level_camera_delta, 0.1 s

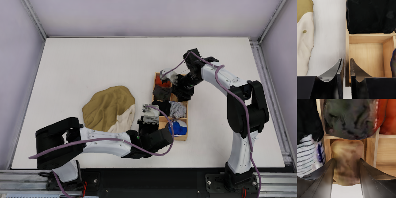R 138 895 530, -49 87 4, 10 1 99, 35. L 6 885 389, 9 45 89, 99 -1 -10, 6. Camera 947, 0 87 50, 100 0 0

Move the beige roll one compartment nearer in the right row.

R499499506500500498465 L500500500500500500494
